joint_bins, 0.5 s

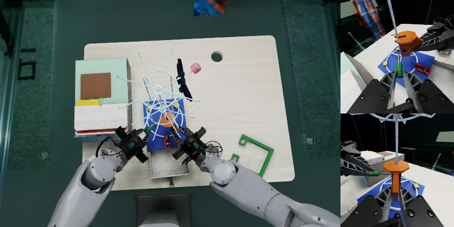R joints -85 -52 25 -75 31 -25 -7, 349 -60 113, 72 59 -35, 64 -77 2, 10. L joints 106 -69 -65 -91 12 9 -18, 337 38 114, 59 -53 -60, -76 -62 -19, 14. Camera 149 -38 1163, 23 -1 -97, -5 -100 0

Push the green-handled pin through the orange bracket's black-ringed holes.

131 123 128 132 128 130 129 0 128 128 128 128 128 128 128 0
